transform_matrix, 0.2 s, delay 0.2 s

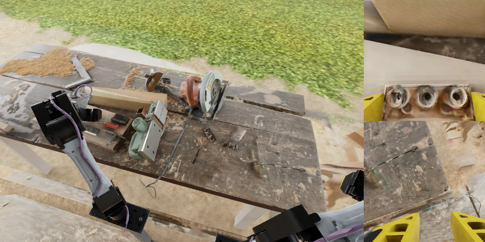R 203 -435 266, 47 -13 -87, -27 -96 -1, 29. L 375 594 41, 67 13 -73, 18 -98 -1, 79. Camera -107 -44 777, 60 19 -78, 30 -95 0
right matrix: 0.839 -0.274 0.470 0.203 -0.243 -0.962 -0.126 -0.435 0.487 -0.008 -0.874 0.266; gripper: 0.029
left matrix: 0.717 0.178 0.674 0.375 0.125 -0.984 0.127 0.594 0.686 -0.007 -0.728 0.041; gripper: 0.079

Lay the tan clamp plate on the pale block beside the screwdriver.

right matrix: 0.839 -0.273 0.471 0.203 -0.242 -0.962 -0.126 -0.435 0.487 -0.008 -0.873 0.266
left matrix: 0.683 0.197 0.704 0.385 0.119 -0.980 0.159 0.611 0.721 -0.025 -0.693 0.039; gripper: 0.038
